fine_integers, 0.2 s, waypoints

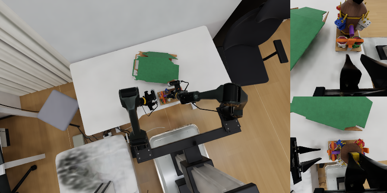R 231 -22 145, 36 -2 -93, -6 -100 0, 19. L 233 115 71, 1 -69 -72, -100 -1 -1, 34. Camera 42 257 1255, 20 -6 -98, -29 -96 0
23128,-2193,14532,30791,-943,5690,1897,23343,11482,7057,17798,-17712,7301,3364

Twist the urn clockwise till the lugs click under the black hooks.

22936,-2147,14436,30842,-615,5709,31,23395,12346,7966,17856,-17595,7161,3372
